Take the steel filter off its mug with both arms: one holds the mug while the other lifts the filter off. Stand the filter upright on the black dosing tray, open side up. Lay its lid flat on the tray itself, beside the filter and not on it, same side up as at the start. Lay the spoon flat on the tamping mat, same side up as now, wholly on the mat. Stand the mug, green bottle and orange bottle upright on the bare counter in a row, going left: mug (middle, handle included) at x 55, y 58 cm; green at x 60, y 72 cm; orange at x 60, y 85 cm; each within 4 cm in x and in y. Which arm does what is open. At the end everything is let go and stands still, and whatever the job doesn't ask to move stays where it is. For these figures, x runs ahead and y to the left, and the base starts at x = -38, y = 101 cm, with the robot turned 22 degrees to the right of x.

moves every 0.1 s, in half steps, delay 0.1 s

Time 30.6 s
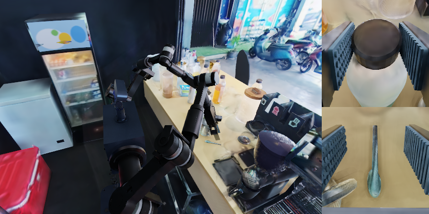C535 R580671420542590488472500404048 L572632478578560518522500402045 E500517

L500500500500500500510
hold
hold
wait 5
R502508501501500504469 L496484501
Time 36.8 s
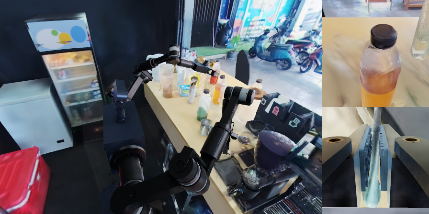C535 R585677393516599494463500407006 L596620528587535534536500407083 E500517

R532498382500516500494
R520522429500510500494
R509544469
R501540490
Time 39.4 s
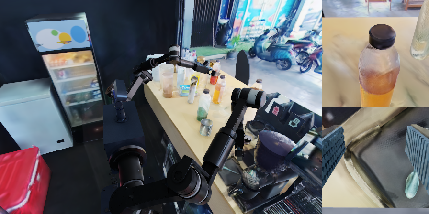C535 R599670388530595496472505404054 L597620527588535533536500407083 E500517

R557494586499464470500
R558496584499462470500
R558496584499462470500
R558496584499462470500
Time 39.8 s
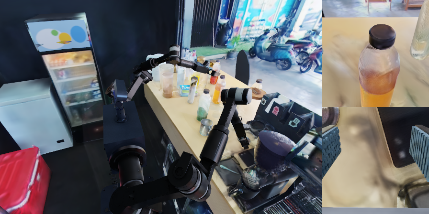C535 R612668407551586507503507400057 L597620527588535533536500407083 E500517

R557496582499464470500
R555494579498466472500
R539498558499474481500
R524500537500484487500
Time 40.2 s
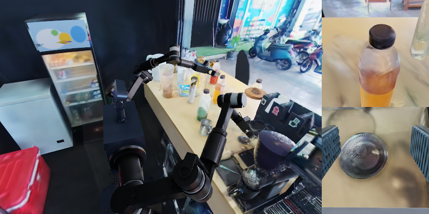C535 R624667424564573522530502405057 L597620527588535533536500407083 E500517

R512500516500494494500
R503500505
hold
hold
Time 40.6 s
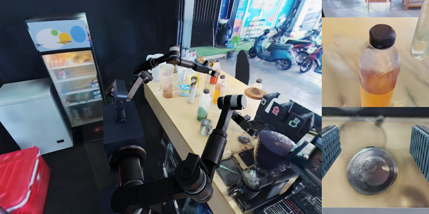C535 R626667427566571525535500406057 L597620527588535533536500407083 E500517

hold
R499512502500500500476 L515512500500500500479
R501526504500500500476 L529524502500502500479
R502542507500500500483 L543536505500502500485
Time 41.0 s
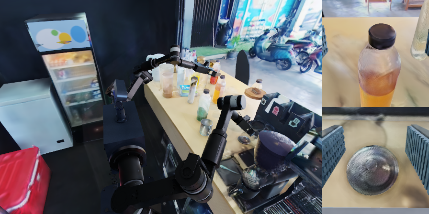C535 R626669427566571525535500406041 L599622527588535533535500406068 E500517

R502554507 L553544510
R501546504 L553536512500500500505
R501534502 L548528515
R502526501 L540520512
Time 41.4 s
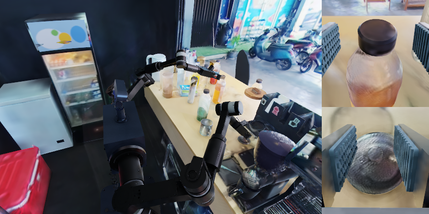C535 R626678429566571525535500406031 L609630530588535533535499406061 E500517

R500522500 L534516510
R500512500500500500468 L519508506500500500460
R500502500500500500468 L504502501500500500460
R501500498500500500479 L500500500500500500460
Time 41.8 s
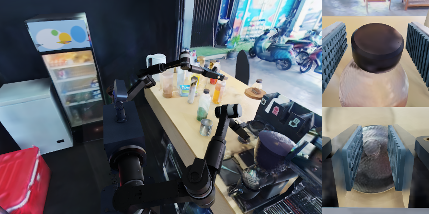C535 R627681429566570525535500406017 L615632532588535533535499406044 E500517

R500502500500500500487 L500500500500500500464
R500500500500500500487 L500500500500500500464
R500500500500500500487 L500500500500500500464
R500490500 L495492496
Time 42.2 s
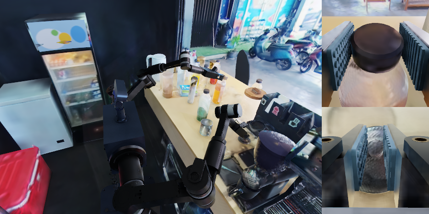C535 R627681429567570525535501406013 L615632532588535533535499406037 E500517

R500476500 L492482493
R500458500 L492480493
R500442500 L492480493
R499454502 L491478495
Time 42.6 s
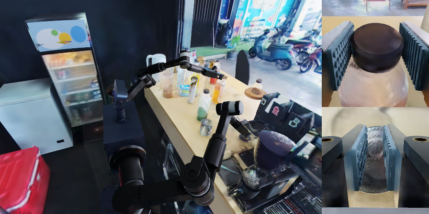C535 R627675429566571525535500406013 L613630531588536533535499406037 E500517

R499468502 L490478493
R500482500 L495488496
R500496500 L500496500
hold
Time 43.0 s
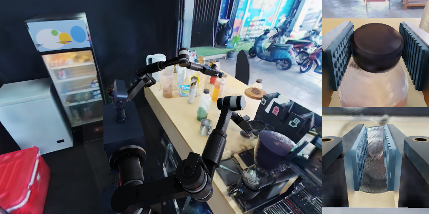C535 R627669429566571525535500406013 L612627530588536533535499406037 E500517

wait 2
R502498486500506500490 L485498489500498500490
R504496474500512500490 L467498477500496500490
R506494458500520500490 L438496458500492500490
R509494442500528500490 L413494442500488500490
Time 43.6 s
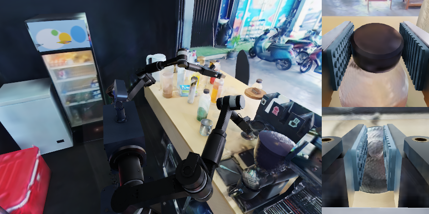C535 R627669425567571521529501404013 L606627526587536535538499407037 E500517

R511492430500534500490 L403496435502488499490
R510490426500536500490 L401496434502488499490
R510492426498536501490 L397496441502486501490
R510492426498536501490 L390496448502486501490
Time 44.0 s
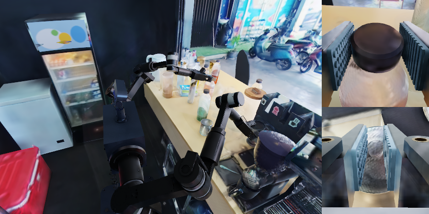C535 R629667410570571503503501400013 L585626513583535543547499412037 E500517

R506508454500524500490 L388502470502486501490
R502524480500510500490 L388506491502484501490
R501526490 L425522498500490500490
R502520492 L464536502500496500490
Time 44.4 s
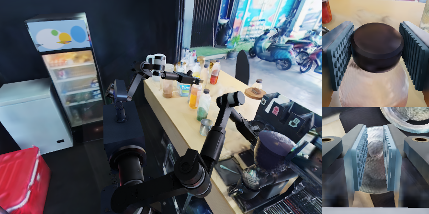C535 R630669401570571492488500401013 L563627507578535552556500417037 E500517

R501516496 L487530502
R501512498 L498522501
R500506500 L499510502
hold
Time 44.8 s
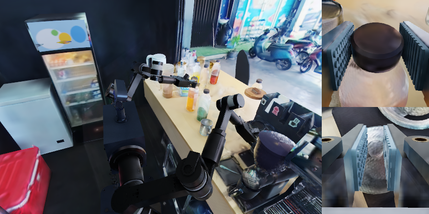C535 R631672400570571491488500401013 L559632507577535553557500418037 E500517

R500500500500502500518 L500502500500500500527
R500500500500502500518 L500502500500500500527
R499502502500500500516 L500500500500500500525
R500500500500500500505 L500500500500500500509
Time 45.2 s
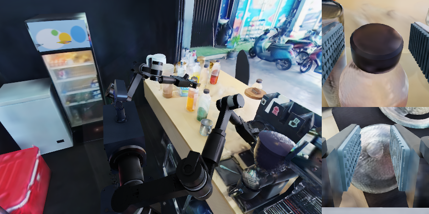C535 R631672400570571491487500401026 L559632507577535553557500418058 E500517

hold
hold
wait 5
R496484501 L493490496499500502522
R491470502 L486480492497500503522
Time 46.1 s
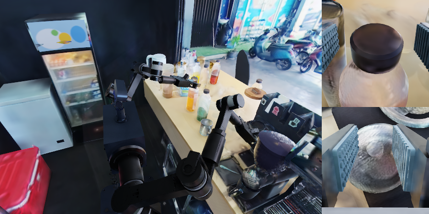C535 R631672400570571491487500401029 L559632507577535553557500418065 E500517

R477444499500498494500 L481470488496498507516
R464426495500496487500 L476464484495498509500
R453436488498494472540 L474462482494500506500
R447454482497490461540 L474462482494500506500
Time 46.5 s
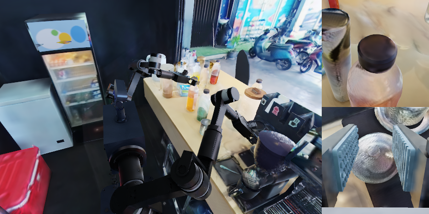C535 R625660400575565492489501401034 L555625505575541552557500418084 E500517

R462470482497492470540 L479468485496500507500
R477480487498496480526 L485476489496500505500
R487492494498498491514 L492488493
R496500499500500500507 L499498498
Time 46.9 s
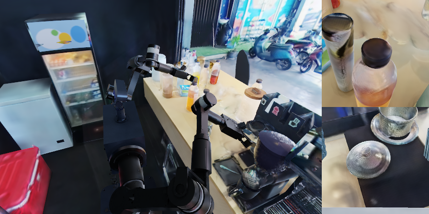C535 R617655397586550495494500400079 L551619502573545551557500418084 E500517

hold
hold
hold
hold
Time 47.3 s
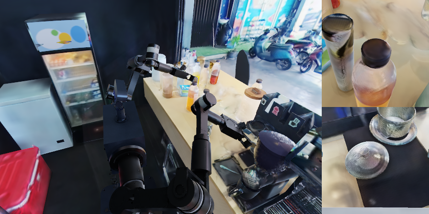C535 R617655397586550495494501400082 L551619502573545551557500418084 E500517

hold
hold
hold
hold
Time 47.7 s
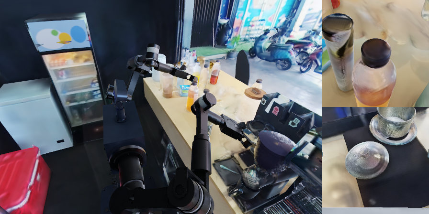C535 R617655397586550495494501400082 L551619502573545551557500418084 E500517

hold
hold
hold
hold
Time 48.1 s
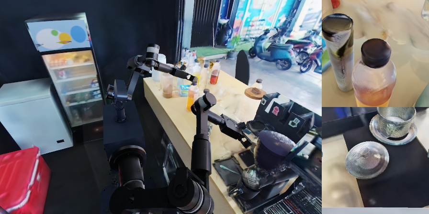C535 R617655397586550495494501400082 L551619502573545551557500418084 E500517

hold
hold
hold
hold
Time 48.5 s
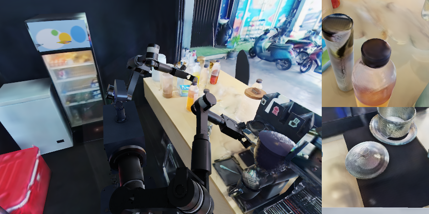C535 R617655397586550495494501400082 L551619502573545551557500418084 E500517

done
